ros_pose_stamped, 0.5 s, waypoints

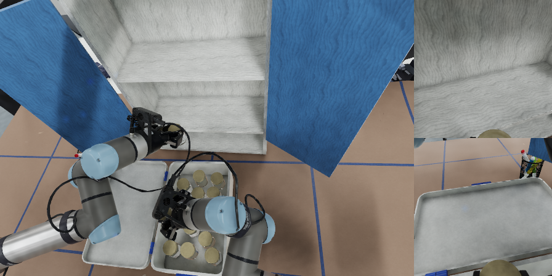R 322 83 191, 14 71 -69, 98 -19 0, 47. L 579 72 270, 70 -30 -64, -39 -92 0, 47. Camera 149 -198 923, 51 20 -84, 10 -98 -18
right_pose: {position: {x: 0.3220, y: 0.0827, z: 0.1913}, orientation: {x: -0.708, y: -0.584, z: -0.306, w: 0.252}}
right_gripper: {position: 0.0473}
left_pose: {position: {x: 0.5791, y: 0.0718, z: 0.2702}, orientation: {x: 0.889, y: -0.180, z: 0.413, w: 0.085}}
left_gripper: {position: 0.0473}

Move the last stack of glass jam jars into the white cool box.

right_pose: {position: {x: 0.3158, y: 0.0912, z: 0.1343}, orientation: {x: -0.702, y: -0.591, z: -0.303, w: 0.255}}
right_gripper: {position: 0.0071}
left_pose: {position: {x: 0.5780, y: 0.0737, z: 0.2701}, orientation: {x: 0.888, y: -0.182, z: 0.413, w: 0.086}}
left_gripper: {position: 0.0071}
